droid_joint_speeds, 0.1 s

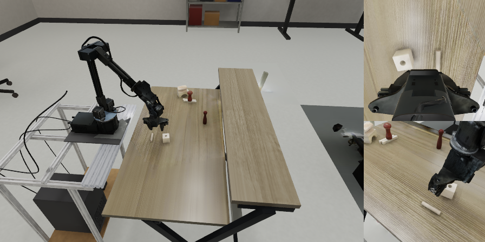R joints -18 -2 39 13 57 63, 232 -46 68, 0 18 -98, -100 -1 0, 36. Camera 399 -737 671, -7 77 -63, 100 8 -1

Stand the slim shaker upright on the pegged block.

[0.41, 0.30, -0.47, -0.16, 0.08, 0.55, 0.25]
